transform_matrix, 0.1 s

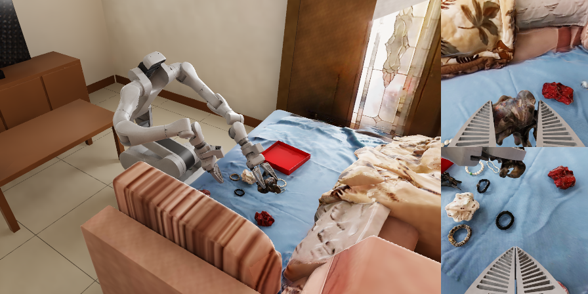R 575 -170 112, 40 18 -90, 39 -92 -1, 0. L 802 -52 124, 79 -27 -56, -32 -95 -1, 79. Camera 1319 -1300 1257, -46 69 -56, 83 55 0
right matrix: 0.830 0.393 0.395 0.575 0.351 -0.920 0.177 -0.170 0.433 -0.009 -0.901 0.112; gripper: 0.000
left matrix: 0.525 -0.323 0.787 0.802 -0.184 -0.946 -0.265 -0.052 0.831 -0.005 -0.557 0.124; gripper: 0.079

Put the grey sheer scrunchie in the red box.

right matrix: 0.830 0.393 0.395 0.572 0.351 -0.920 0.177 -0.173 0.433 -0.008 -0.901 0.112; gripper: 0.029
left matrix: 0.520 -0.324 0.790 0.800 -0.186 -0.946 -0.265 -0.041 0.834 -0.009 -0.552 0.123; gripper: 0.071
